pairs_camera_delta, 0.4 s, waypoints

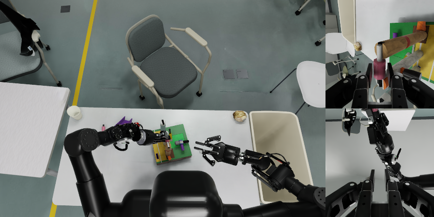R 149 160 973, -94 -22 27, -31 89 -33, 21. L 18 154 1152, 70 14 70, -69 41 60, 29. Camera 1372, 0 -41 -91

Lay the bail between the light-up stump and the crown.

R: position x=+0 y=+0 z=+0 grip=+1 | L: position x=-16 y=-3 z=-17 rotation rx=+0.0 ry=+0.0 rz=+0.0 grip=+2
